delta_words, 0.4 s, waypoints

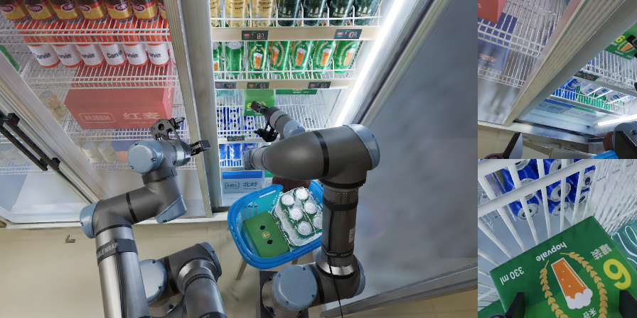R 120 920 866, -31 45 84, -86 -51 -5, 88. L -131 775 523, 22 79 58, 91 -39 18, 87. Camera 984, 2 84 54, 100 -2 0

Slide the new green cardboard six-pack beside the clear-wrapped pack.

R left 2 up 2 away 53 tipaway 0 L close 1
